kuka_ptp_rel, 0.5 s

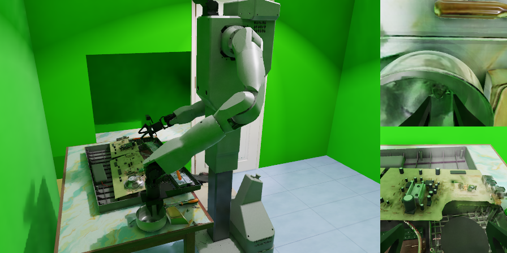R joints 28 -3 -2 103 -3 -7 -1, 446 -262 116, 92 -4 -38, -4 -100 1, 89. L joints 39 54 -72 -67 -12 9 56, 534 444 39, 0 -1 -100, -100 4 0, 24. Torso joints -46. Base. Camera 742 1428 791, -33 -88 -34, -94 35 0

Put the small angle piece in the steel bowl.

L: PTP_REL {A1 1.51, A2 10.71, A3 -1.72, A4 -17.12, A5 -5.16, A6 -5.80, A7 2.30}
L: GRIP(24.9)
